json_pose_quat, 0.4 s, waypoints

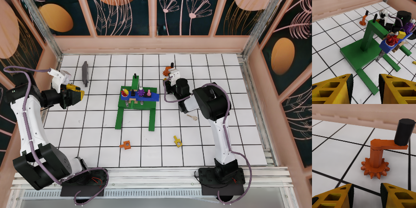R 525 -90 34, 89 35 -29, 36 -93 -1, 31. L 281 290 283, 54 -70 -47, -68 -69 25, 29. Camera -167 -5 967, 49 -1 -87, -1 -100 1
{"right": {"position": [0.525, -0.090, 0.034], "rotation": [0.113, -0.791, -0.145, -0.584], "gripper": 0.031}, "left": {"position": [0.281, 0.290, 0.283], "rotation": [0.291, 0.815, -0.264, 0.426], "gripper": 0.029}}

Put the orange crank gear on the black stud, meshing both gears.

{"right": {"position": [0.533, -0.105, 0.038], "rotation": [0.095, -0.785, -0.124, -0.600]}}
